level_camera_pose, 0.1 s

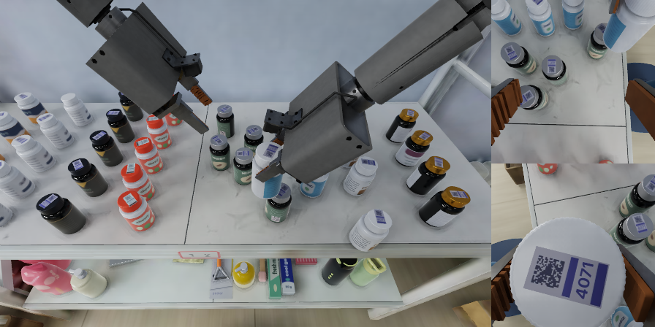R 34 270 243, -56 82 12, 21 0 98, 50. L -70 227 313, 57 82 1, 3 0 -100, 66. Base. Head 0 49. Camera 453, 0 75 66, 100 0 0
R508568311444582512521500598050 L482557328557582501503500400066 B500500500 E500500

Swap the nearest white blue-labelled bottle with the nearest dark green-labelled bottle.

R506569310444582512521500598037 L482557328557582502503500400066
